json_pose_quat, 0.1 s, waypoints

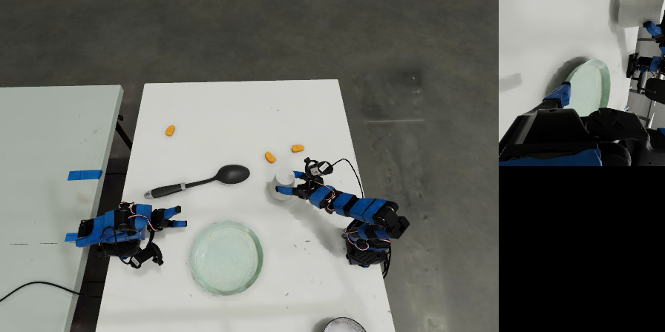R 169 -132 90, 63 67 -39, 72 -69 -1, 57. L 30 155 87, 14 -79 -59, 5 -59 80, 114. Camera -198 -32 844, 47 2 -88, 4 -100 -1
{"right": {"position": [0.169, -0.132, 0.090], "rotation": [0.221, -0.769, -0.324, -0.504], "gripper": 0.057}, "left": {"position": [0.030, 0.155, 0.087], "rotation": [0.448, 0.891, 0.056, 0.051], "gripper": 0.114}}

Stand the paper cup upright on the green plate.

{"right": {"position": [0.167, -0.136, 0.120], "rotation": [0.224, -0.764, -0.322, -0.512], "gripper": 0.053}}
